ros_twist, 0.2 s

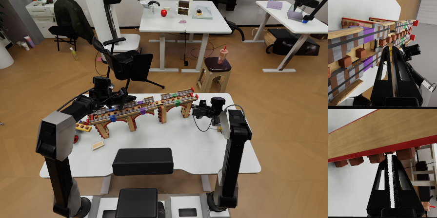R 509 -266 85, 70 63 -34, 55 -17 82, 5. L 446 73 237, 50 -73 -47, 20 -43 88, 3. Camera -86 -54 804, 62 -4 -78, -4 -100 1

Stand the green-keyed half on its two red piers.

right_twist: {linear: {x: -0.010, y: 0.036, z: 0.001}, angular: {x: 0.00, y: 0.00, z: 0.00}}
right_gripper: {position: 0.005}
left_twist: {linear: {x: 0.000, y: 0.000, z: 0.000}, angular: {x: 0.00, y: 0.00, z: 0.00}}
left_gripper: {position: 0.003}
